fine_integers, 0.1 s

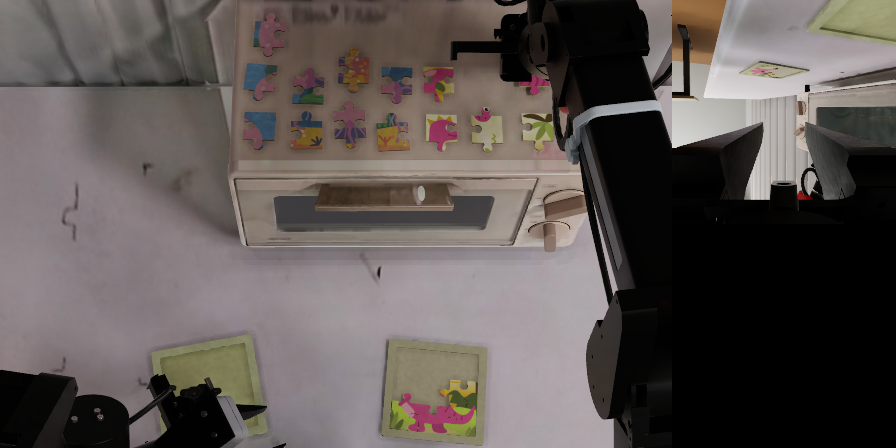R 580 -209 220, 51 -4 -86, 5 100 -1, 6. L 248 64 94, 40 -83 -40, 90 44 0, 39. Camera 7 3 1112, 41 -1 -91, -3 -100 0
58037,-20868,22022,583,26005,-366,624,24762,6369,9426,10899,17432,-7196,3915

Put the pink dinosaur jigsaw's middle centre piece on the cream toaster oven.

58235,-20586,21734,406,25993,-192,1996,24774,6367,9441,10901,17405,-7183,4000
